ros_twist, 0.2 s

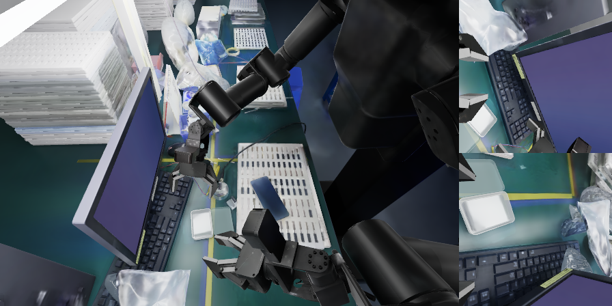R 445 133 88, 15 69 -71, 98 -22 0, 107. L 362 314 209, 80 -32 -51, -44 -89 -13, 42. Camera 334 431 681, -1 -62 -78, -100 3 -1

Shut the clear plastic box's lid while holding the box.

right_twist: {linear: {x: 0.000, y: 0.000, z: 0.000}, angular: {x: 0.00, y: 0.00, z: 0.00}}
right_gripper: {position: 0.107}
left_twist: {linear: {x: -0.006, y: -0.023, z: -0.034}, angular: {x: 0.32, y: -0.33, z: -0.51}}
left_gripper: {position: 0.036}
